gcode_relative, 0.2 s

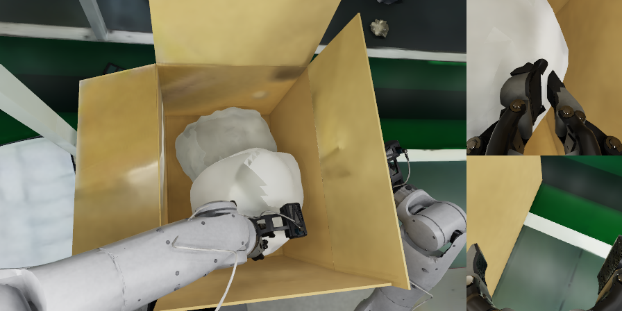R 453 -442 313, 73 32 -61, 39 -92 -1, 121. L 257 -173 321, -9 -53 -85, -98 -12 18, 0. Camera 301 18 1033, 22 -17 -96, -5 -98 17

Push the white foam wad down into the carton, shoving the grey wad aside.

T2 G91 G1 X2.6 Y-0.1 Z-4.8
